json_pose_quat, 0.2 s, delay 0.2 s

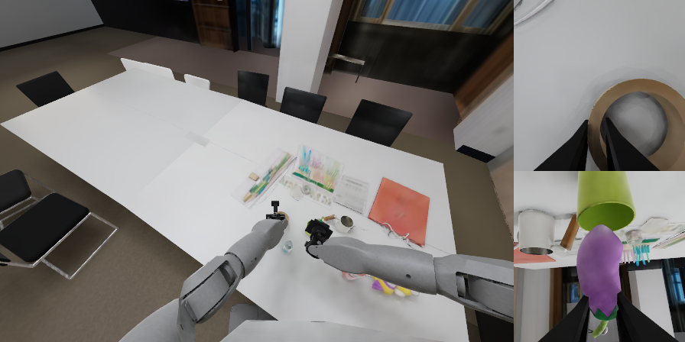R 496 -241 177, 70 -36 -61, 51 86 8, 25. L 573 -32 33, 46 0 -89, 0 -100 1, 17. Base. Camera 156 59 1007, 63 1 -78, 1 -100 -1
{"right": {"position": [0.496, -0.241, 0.177], "rotation": [0.433, 0.254, 0.861, -0.083], "gripper": 0.025}, "left": {"position": [0.573, -0.032, 0.033], "rotation": [0.003, 0.972, 0.003, 0.235], "gripper": 0.017}, "base": [0.000, 0.000, 0.000]}

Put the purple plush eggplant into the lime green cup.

{"right": {"position": [0.519, -0.244, 0.190], "rotation": [0.458, 0.241, 0.851, -0.096], "gripper": 0.000}, "left": {"position": [0.575, -0.033, 0.026], "rotation": [0.002, 0.972, 0.000, 0.233], "gripper": 0.000}}
